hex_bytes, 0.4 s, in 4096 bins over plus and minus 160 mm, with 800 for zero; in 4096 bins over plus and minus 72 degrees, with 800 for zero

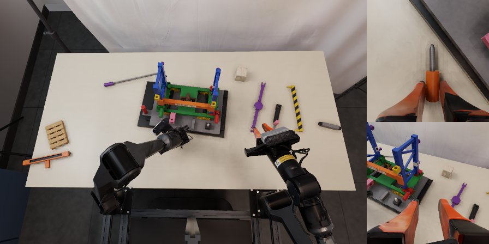R 229 689 213, -22 50 84, 96 -4 28, 28. L -78 960 251, -18 97 19, 72 -1 70, 16. Camera 980, -3 94 33, 100 3 0

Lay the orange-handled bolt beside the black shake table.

800800800800800800B787F78058017FE802808B4E
